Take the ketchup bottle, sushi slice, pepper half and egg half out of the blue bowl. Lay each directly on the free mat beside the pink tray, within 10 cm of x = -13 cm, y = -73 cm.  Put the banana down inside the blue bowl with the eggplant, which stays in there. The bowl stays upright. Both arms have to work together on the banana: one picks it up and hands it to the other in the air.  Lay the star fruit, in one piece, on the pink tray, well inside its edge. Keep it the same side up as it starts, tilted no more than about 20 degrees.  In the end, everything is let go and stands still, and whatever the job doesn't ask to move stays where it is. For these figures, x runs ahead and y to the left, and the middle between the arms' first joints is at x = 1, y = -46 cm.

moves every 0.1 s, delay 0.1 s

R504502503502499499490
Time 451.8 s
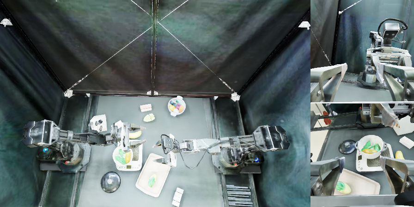C564 R505745298414552495500489401060 L497733321596474509494514599060

R509504506504499497490
R517507513508498494494
R524508520511498493500
R527511527514497490500
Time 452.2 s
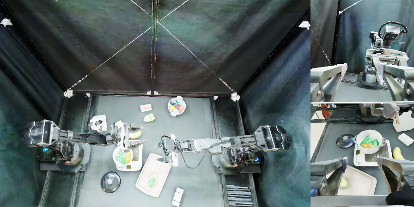C564 R509748300418557496502496400051 L497733321596474509494514599060

R529513530515496488500
R526513531515496486500
R524512532515496486500
R520510532515496486500
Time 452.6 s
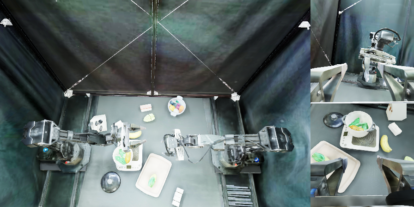C564 R519755310429571504511516402051 L497733321596474509494514599060

R517507533514495486500
R512504534513495485500
R510504535513495484500
R508503536512495484500
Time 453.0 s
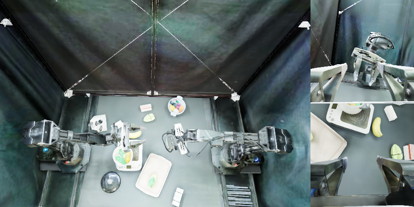C564 R524758320442581511521528406051 L497733321596474509494514599060

R506502537511495484500
R506500539510495483500
R505500540510495482500
R506500541508495482500
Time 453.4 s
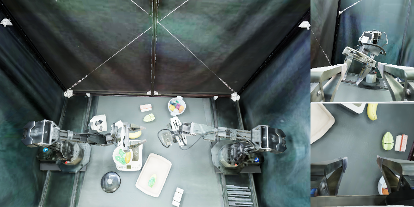C564 R527761332459589519536535413051 L497733321596474509494514599060

R506499542507495482500
R508499543506495481500
R510499544506495481500
R512498543504495480500
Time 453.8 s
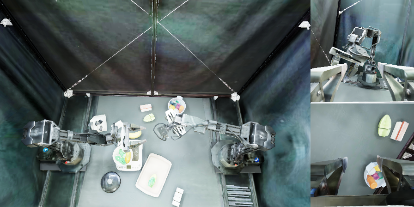C564 R530762346480595525551532420051 L497733321596474509494514599060

R515498543503495480500
R518497542502496480500
R521497541501497481500
R515496528500499487500
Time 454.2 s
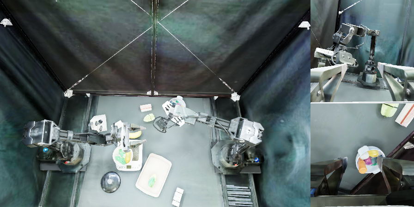C564 R536764362506596527565517426051 L497733321596474509494514599060

R519499525500499489500
R522503525499498488500
R523504525499498488500
R519508522499500492500
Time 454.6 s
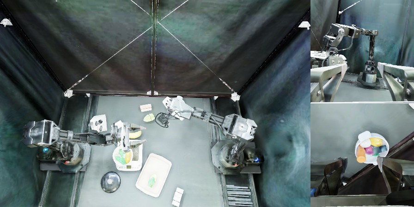C564 R542766368518595527569507428051 L497733321596474509494514599060

R513510515500501496500
R510510510
R509510507500500498500
R509508507
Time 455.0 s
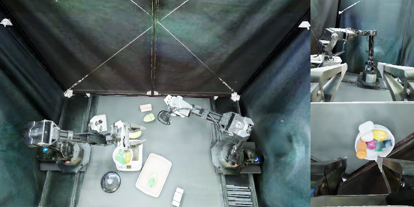C564 R546771373523594526570503428051 L497733321596474509494514599060

R508506506
R508506505
R508505504499501499500
R508505504
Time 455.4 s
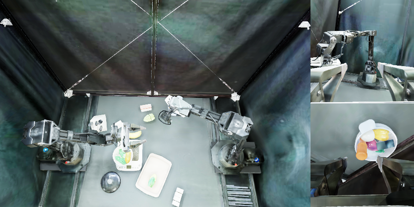C564 R547773375524594526570502428051 L497733321596474509494514599060

R508505505500500498500
R506502504
R505499502
R504498501
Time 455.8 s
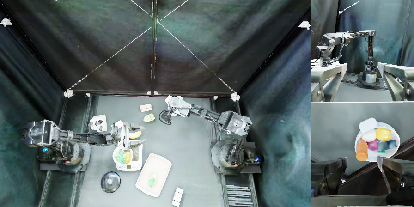C564 R548775376525593526570501429051 L497733321596474509494514599060

R504498501
R504498501
R504497501
R504497501
R504497501
R504497501
R504497501
R503497501
R502497501
R501497501
R500496500
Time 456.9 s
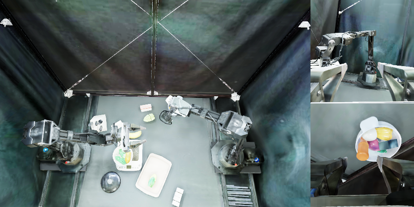C564 R549776376526593526570500429051 L497733321596474509494514599060

R500496500
R503504503500500500500
R506511507499499499500
R509520509
R510526509
R509528507
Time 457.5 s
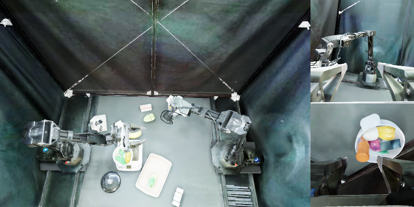C564 R551780378527593525571499429051 L497734321596474509494514599060

R508528507
R506522505
R505516503
R503510502
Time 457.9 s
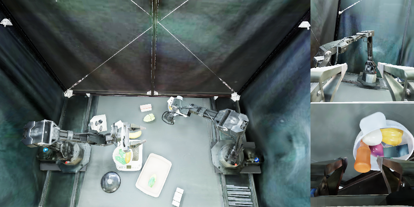C564 R553788380526593525571499430051 L497734321596474509494514599060

R502507501
R502505501500501500492
R502503500500501500492
R502502500500501500484
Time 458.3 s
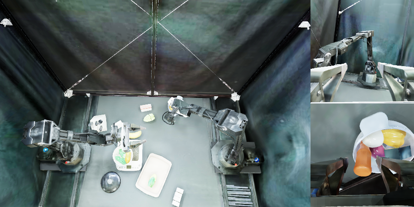C564 R554790380526593525571499430044 L497734321596474509494514599060

R501501500500501500484
R501501500500501500484
R501501500500501500484
R501501500500501500484
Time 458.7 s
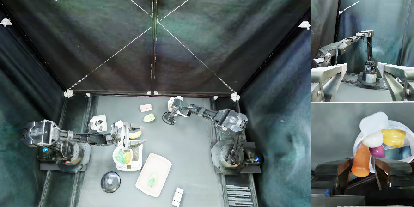C564 R554790380526593525571499430029 L497734321596474509494514599060

R501501500500501500484
R501501500500501500492
R501501500500501500492
R499490501501501501492
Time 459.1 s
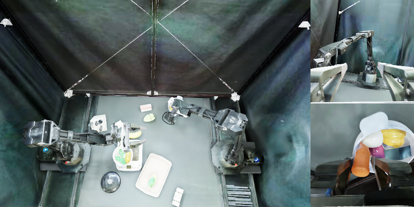C564 R554790381526593525571499430028 L497734321596474509494514599060

R497480502
R497470502
R496461503502500503490
R497452502502500503490
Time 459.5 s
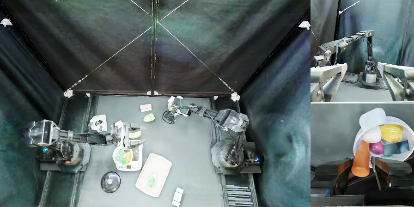C564 R554786380528593525571498429028 L497734321596474509494514599060

R497444502502500503490
R497459502
R497476502
R497489502
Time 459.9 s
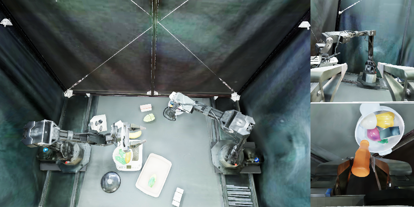C564 R554773381527593526571499429028 L497734321596474509494514599060

R496491501
R497492501
R496492502
R496492502
R496492502
R497492501
R497492501
R497493501
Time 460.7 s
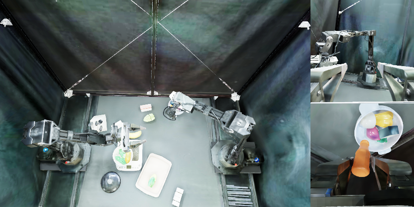C564 R554772381526593526571500429028 L497734321596474509494514599060

R497494501
R498494501
R498494501
R498495501
R498495501
R498495501
R498495501
R498495501
R498496501
R499497500
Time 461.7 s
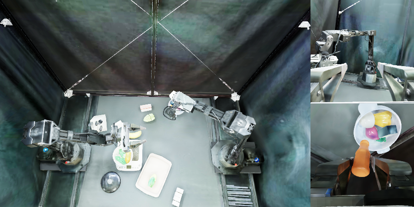C564 R554771381525593527571501429028 L497734321596474509494514599060

hold
hold
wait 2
R502501490497500500490
R505504480493499501490
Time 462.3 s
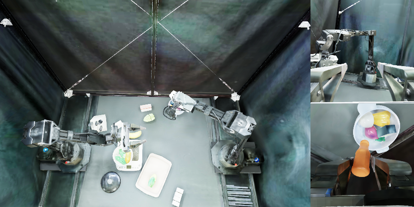C564 R553770381525593526571501429028 L497734321596474509494514599060

R509506468490498502490
R511509461488498502490
R511510460488498502490
R511511458487498501490
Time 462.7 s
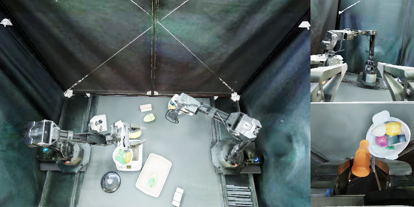C564 R556771372521596517571496430028 L497734321596474509494514599060

R511512456486497502490
R511512454486497502490
R507509467490498501490
R507510467490498500490
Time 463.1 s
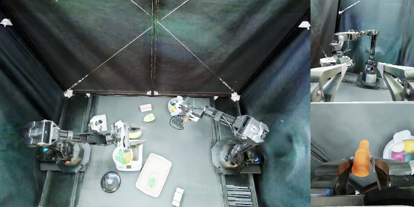C564 R560773358517599502573489433028 L497734321596474509494514599060

R509512461488497501490
R511512455486497501490
R508510467490497500490
R508510467490498501490
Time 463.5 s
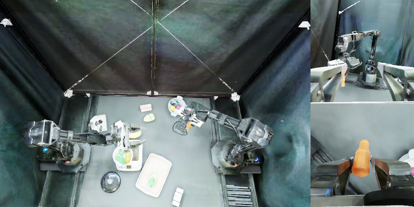C564 R563775348515599492575484436028 L497734321596474509494514599060

R511512461488497501490
R512512454486497501490
R508510466490498500490
R508510466489498500490
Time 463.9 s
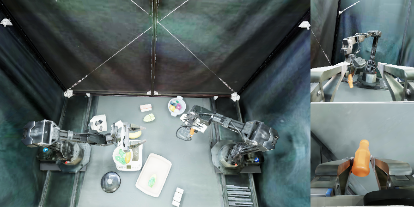C564 R566777337512597481577479440028 L497734321596474509494514599060

R511512461487497501490
R513513455485497501490
R509510466489498500490
R509510466489498500490
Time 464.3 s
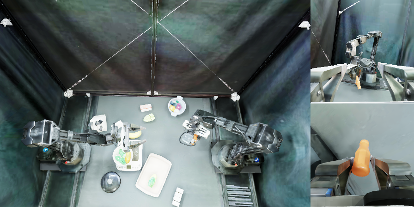C564 R569779324509594468579474445028 L497734321596474509494514599060

R511511461488497500490
R514512454486497501490
R510509466489498500490
R511509466489498500490
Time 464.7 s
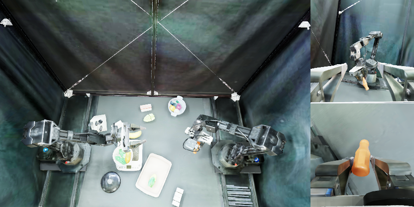C564 R572781313507590458582470450028 L497734321596474509494514599060

R512511461487498500490
R514512454485497500490
R511509466489498499490
R512509466489498499490
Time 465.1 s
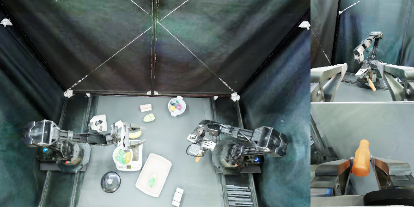C564 R574783303506586448584468456028 L497734321596474509494514599060

R513510461487498499490
R516511454485497500490
R512508466489498499490
R514508466489498498490
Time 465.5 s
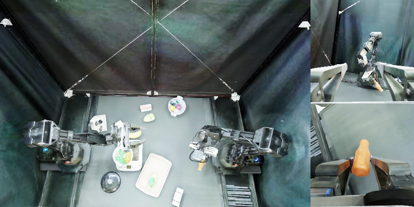C564 R577785292504579439586466462028 L497734321596474509494514599060

R515510462487498498490
R518512456485497498490
R516510465488498496490
R516516469488499496490
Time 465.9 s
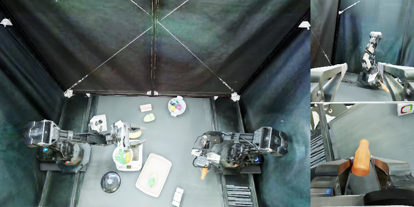C564 R580787279505570429588463470028 L497734321596474509494514599060

R518524468486498496490
R517523472487498495490
R515522481490499494490
R514524489492500493490
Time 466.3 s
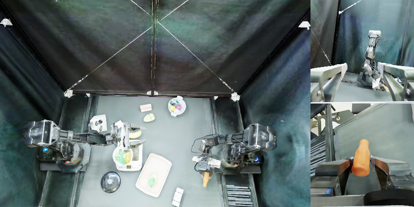C564 R582793272506561421589461476028 L497734321596474509494514599060

R514521493494501493490
R512516495496501494490
R511510495497501495490
R511508495498501495490
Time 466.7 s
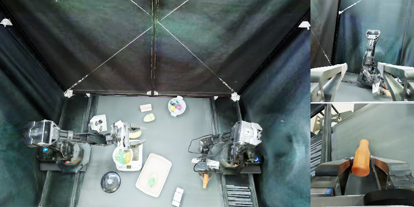C564 R583799271507558419589459479028 L497734321596474509494514599060

R511505495498501495515
R512503495498500495515
R512502495498500495511
R512501495498500495500
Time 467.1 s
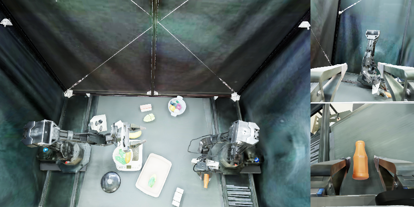C564 R583800271506558419588459478041 L497734321596474509494514599060

R512501495498500495500
R512501495498500495500
R512501495498500495500
R509495496498500497500
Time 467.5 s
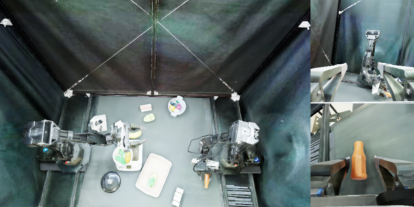C564 R583800271506558419588459478041 L497734321596474509494514599060

R507489497499500498500
R505479498500499498518
R505472498501499498518
R505467499506496496511
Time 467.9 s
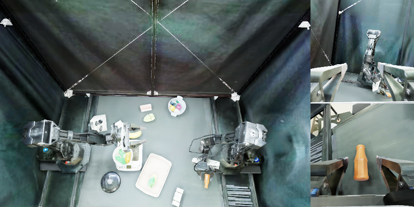C564 R582794272505559420589461476058 L497734321596474509494514599060

R506466498510494495500
R507465498514491494500
R506465498516490494500
R505478498511492496500
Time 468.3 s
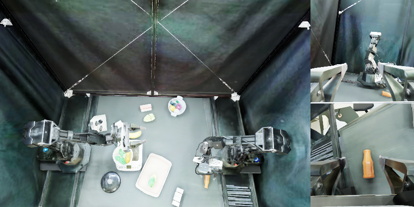C564 R582782272511570429589461475059 L497734321596474509494514599060

R505492498504495497500
R504501499500498497500
R503502498499500496500
R502502498499500496500
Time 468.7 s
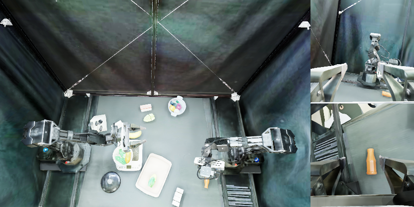C564 R583778272515575435590463477059 L497734321596474509494514599060

R502502498499500496500
R502503499499500496500
R502503499500501496500
R502503498499500497500
R502503498499500497500
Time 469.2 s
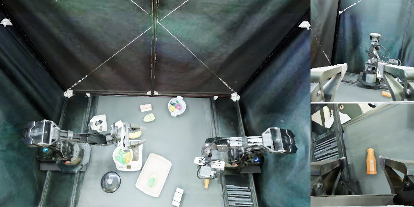C564 R583778272515575435590462477059 L497734321596474509494514599060

R502503498499500496500
R502503498499500496500
R502503498499500497500
R500503505501503496492
R496503511504505495492
R490502523507510494484
R486502531510513494484
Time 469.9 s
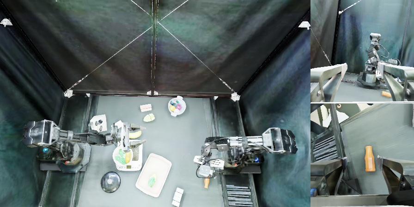C564 R581778276513578438588462471047 L497734321596474509494514599060

R485502536512514493487
R484502538512515493494
R489503527509510494500
R488503528509511494500
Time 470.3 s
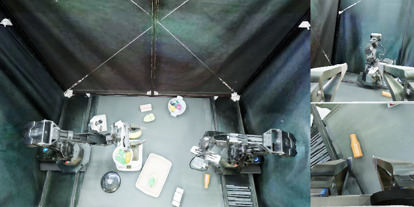C564 R576777287507585448581465453035 L497734321596474509494514599060

R487503531510512494500
R488503526508510495500
R488504528508511495500
R485504532510512494500
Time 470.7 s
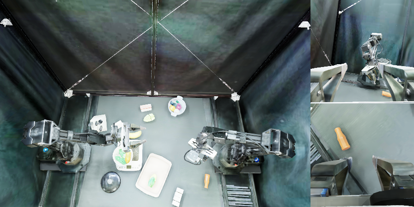C564 R571777298504591459572469438035 L497734321596474509494514599060

R488504527508510495500
R488504528508511495500
R486504532510513494500
R488504527508511495500
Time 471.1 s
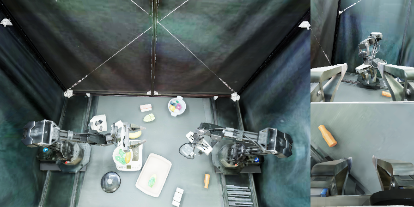C564 R567776309502595470560475425035 L497734321596474509494514599060

R487505528509510495500
R486505532510512494500
R488505526508510495500
R487504529509511495500
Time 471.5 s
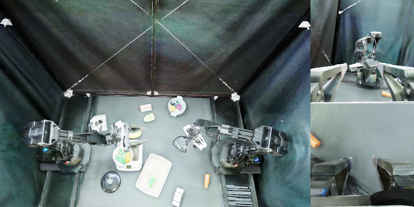C564 R563776318503598480551481416035 L497734321596474509494514599060

R485504533510512495500
R488505527508510496500
R487505529509511496500
R485504533511512495500
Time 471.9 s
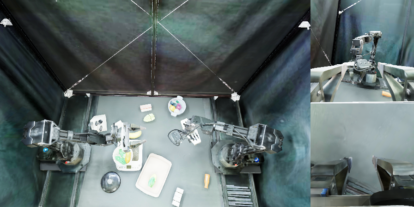C564 R558776329504600492537491408035 L497734321596474509494514599060

R487504528509510496500
R487504530509510496500
R486505533511512495500
R488505528509510496500
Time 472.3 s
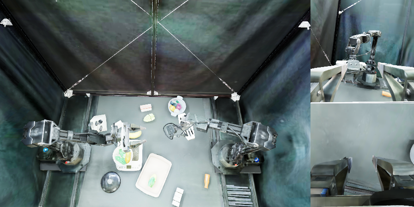C564 R553775340508600505524503403035 L497734321596474509494514599060

R487505529509511496500
R486505534511513495500
R488505528509510495500
R487504529509510496500
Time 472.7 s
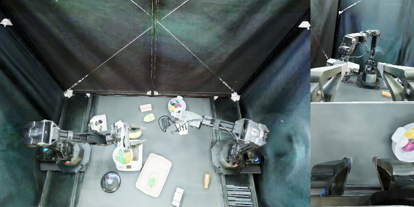C564 R548775350512598515511514402035 L497734321596474509494514599060

R486503533511512496500
R489504528509510496500
R488504530510511496500
R486504534511512495500
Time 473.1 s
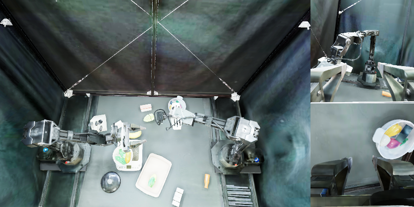C564 R544775359518595524500525403035 L497734321596474509494514599060

R489504528509510496500
R489504530510511496500
R486503534512513496500
R489503529509510496500
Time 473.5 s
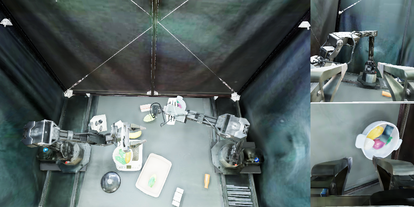C564 R539775370525591533487537408035 L497734321596474509494514599060

R491506530510510496500
R492508531510511496500
R493509530510510496500
R499512522508508497500
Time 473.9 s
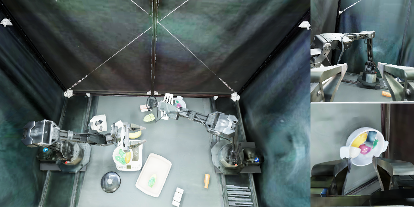C564 R536776379533586539478547415035 L497734321596474509494514599060

R504514515506506498500
R506515511504504498500
R506514509503503499500
R506514507503503498500
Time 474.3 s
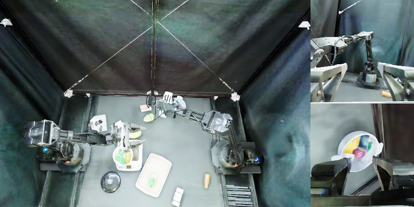C564 R536779384536583542474552419035 L497734321596474509494514599060

R506514506502502498500
R506513505502502498500
R506512505502502498500
R507513505502503498500
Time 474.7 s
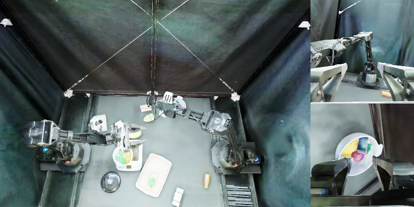C564 R537782385537582543473554420035 L497734321596474509494514599060

R506510503502502498500
R505508502
R504507501
R504507500
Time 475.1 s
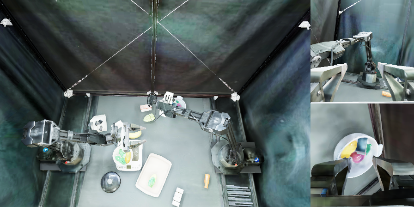C564 R538783386538582544472555421035 L497734321596474509494514599060

R503506500
R503506500
R503506500
R503506500
R503506500
R503506500
R503504501
R502502500
